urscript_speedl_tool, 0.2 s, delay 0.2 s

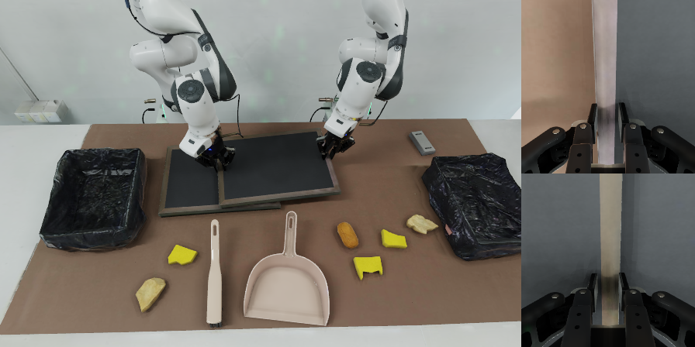R -138 818 640, 11 99 4, -99 12 -11, 25. L 237 809 686, -14 99 0, -98 -14 -12, 25. Camera 889, 0 80 60, 100 0 0

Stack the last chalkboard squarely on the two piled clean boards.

speedl(in_tool([-0.007, 0.102, -0.014, -0.02, 0.02, 0.00]), a=5) # right
rq_move(255) # right
speedl(in_tool([0.004, 0.102, 0.015, 0.01, -0.02, 0.03]), a=5) # left
rq_move(254) # left
